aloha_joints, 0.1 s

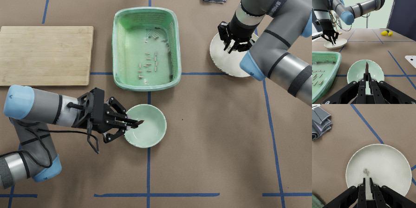R joints 52 -47 59 -68 123 89, 674 -284 39, 2 4 -100, -63 -77 -4, 16. L joints -30 -123 -68 -181 -118 -5, 393 39 79, -2 -82 -58, -100 2 0, 11. Camera 189 -18 796, 35 -1 -94, -1 -100 1
[-0.519, -2.144, -1.192, -3.164, -2.067, -0.080, 0.12, 0.903, -0.815, 1.030, -1.186, 2.142, 1.553, 0.18]

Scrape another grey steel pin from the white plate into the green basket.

[-0.519, -2.144, -1.192, -3.164, -2.067, -0.080, 0.00, 0.900, -0.816, 1.028, -1.185, 2.141, 1.554, 0.18]
